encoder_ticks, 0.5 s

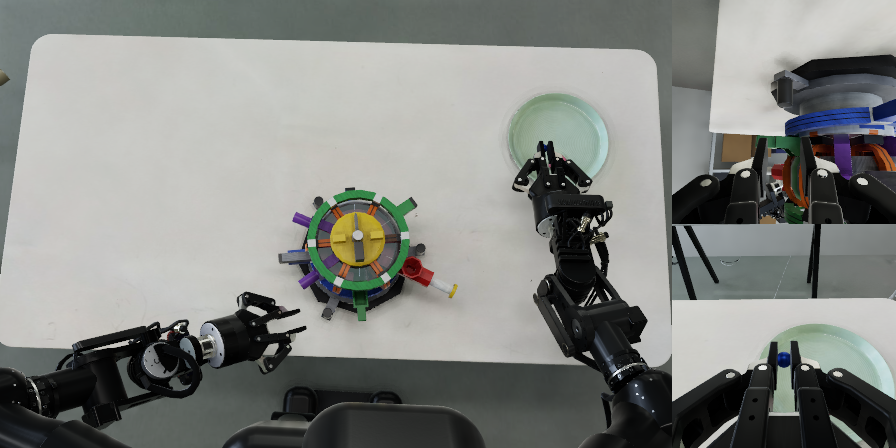R joints 33 -28 34 60 -111 -9 -15, 559 -314 117, 93 3 -37, 3 -100 -2, 13. L joints -32 52 -3 -111 -49 -3 2, 239 103 106, 31 -74 -59, 92 39 -1, 27. Camera 140 29 1358, 21 1 -98, 5 -100 0
2423,1730,2439,2736,789,1948,1876,13,1688,2643,2019,782,1495,2013,2070,27

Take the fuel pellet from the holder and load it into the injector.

2404,1639,2415,2891,755,1957,1943,8,1686,2651,2017,778,1493,2010,2074,28
